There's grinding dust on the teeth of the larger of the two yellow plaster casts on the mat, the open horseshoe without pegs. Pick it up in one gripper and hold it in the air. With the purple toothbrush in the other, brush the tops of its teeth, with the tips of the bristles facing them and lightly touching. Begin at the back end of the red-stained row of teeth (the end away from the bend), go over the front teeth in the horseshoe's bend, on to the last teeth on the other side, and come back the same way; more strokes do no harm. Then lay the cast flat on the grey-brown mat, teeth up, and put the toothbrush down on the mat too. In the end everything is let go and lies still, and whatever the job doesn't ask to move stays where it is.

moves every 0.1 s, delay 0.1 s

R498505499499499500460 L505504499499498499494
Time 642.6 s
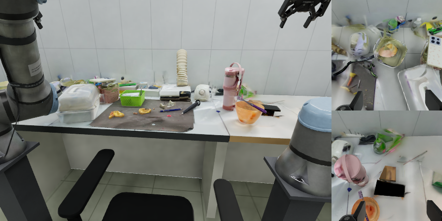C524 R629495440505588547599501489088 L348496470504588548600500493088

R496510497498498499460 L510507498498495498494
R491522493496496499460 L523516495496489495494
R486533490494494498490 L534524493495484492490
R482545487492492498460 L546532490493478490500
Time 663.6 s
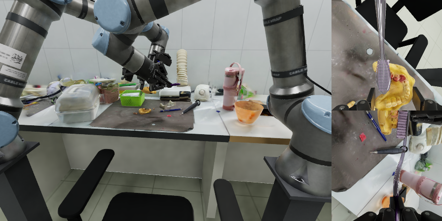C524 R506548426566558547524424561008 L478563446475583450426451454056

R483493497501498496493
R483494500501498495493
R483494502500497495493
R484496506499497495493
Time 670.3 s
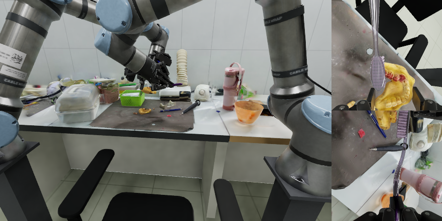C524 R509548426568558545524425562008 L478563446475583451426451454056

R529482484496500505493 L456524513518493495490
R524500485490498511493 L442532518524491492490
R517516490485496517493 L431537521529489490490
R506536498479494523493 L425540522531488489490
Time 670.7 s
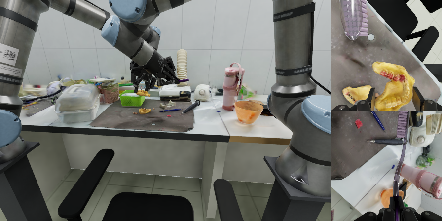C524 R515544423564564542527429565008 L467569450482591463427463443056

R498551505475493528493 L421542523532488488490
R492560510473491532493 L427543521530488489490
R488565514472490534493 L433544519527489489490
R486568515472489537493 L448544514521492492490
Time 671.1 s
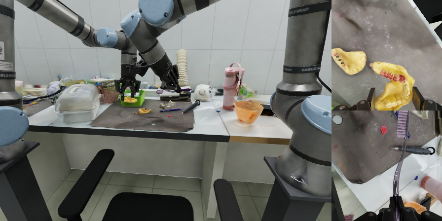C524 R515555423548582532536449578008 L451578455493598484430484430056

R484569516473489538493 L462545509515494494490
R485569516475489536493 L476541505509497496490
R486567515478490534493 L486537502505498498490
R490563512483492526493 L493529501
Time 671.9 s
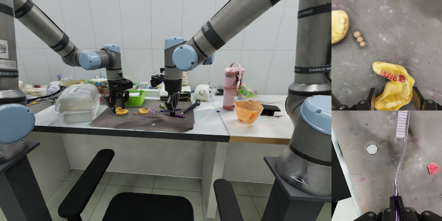C524 R509586429499600502536498593008 L439594459500600500434500425056

R501523501 L499503499
R501515501 L499502499
R501509501
R501505501
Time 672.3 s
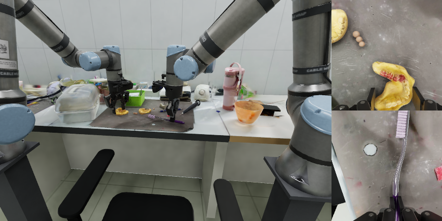C524 R509592429497600501536500593008 L439595459500600500434500425056

R501503500
hold
R501501500500500500525 L500500500500500500522
R501501500500500499525 L500500500500500500522
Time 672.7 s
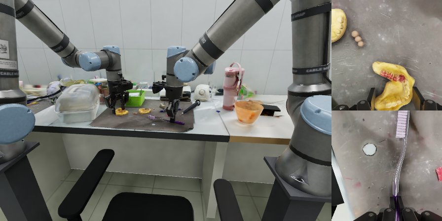C524 R509593429497600501536500593008 L439595458500600500434500425056

R500500501500500499525 L500500500500500500522
R500500501500500499525 L500500500500500500522
R500494501500500500513 L500493500500500500521
R500487501 L500487500
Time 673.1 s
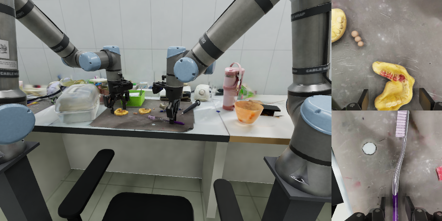C524 R509593429497600501536500593033 L439595458500600500434500424076

R500471500 L500471500
R499457501 L501456501
R499445501 L501445501
R499438501 L501438501
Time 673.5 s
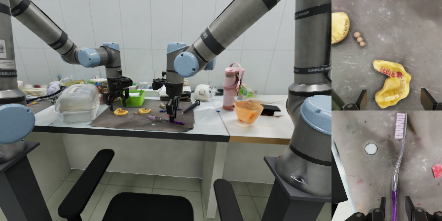C524 R509588429497600501536500593032 L439590458500600499434499424077

R500444500 L501444501
R500452500 L501452501
R500467500 L501466500
R500479500 L501478500
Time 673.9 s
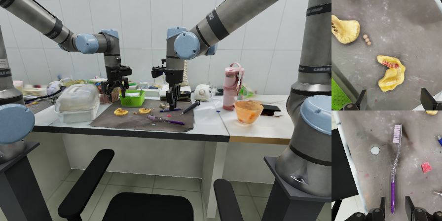C524 R509575429497600501536500593032 L439577458500600499434499424077

R500488500 L500487500
R500494501 L500493500
R499497501 L501496500
L501497501
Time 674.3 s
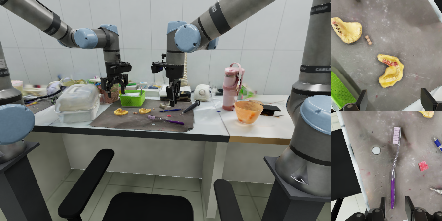C524 R509571429497600501536500593032 L439573458500600499434499424078

L501498501
L501498501
L501498501
R500502500 L501498501
hold
R500502500
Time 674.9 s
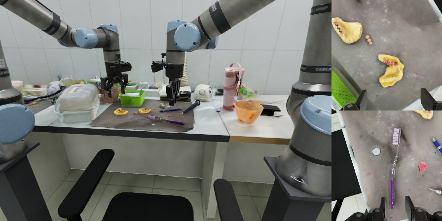C524 R509570429497600501536500593032 L439573458500600500434500424078

R501502500
R501502500
R501502500
hold
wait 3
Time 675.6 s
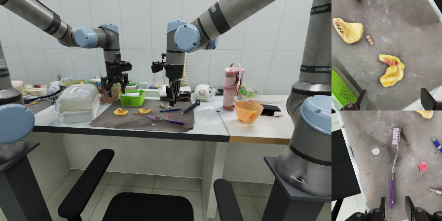C524 R509571430497600501536500593032 L439572459500600500434500425078

hold
hold
hold
hold
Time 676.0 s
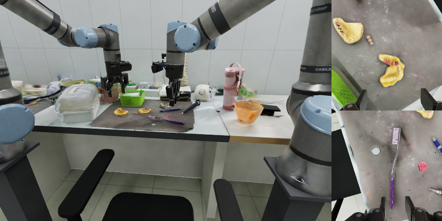C524 R509571430497600501536500593032 L439572459500600500434500424078

hold
hold
hold
hold
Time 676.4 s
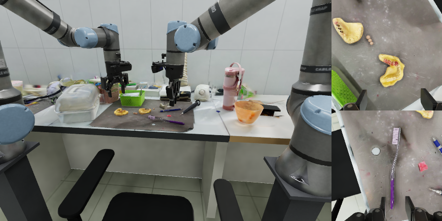C524 R509571430497600501536500593032 L439572459500600500434500424078

hold
hold
hold
hold
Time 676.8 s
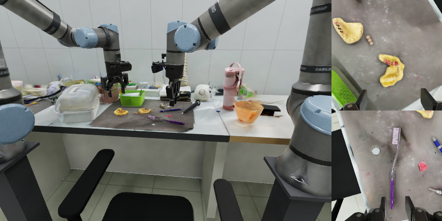C524 R509571430497600501536500593032 L439573459500600500434500424078

done
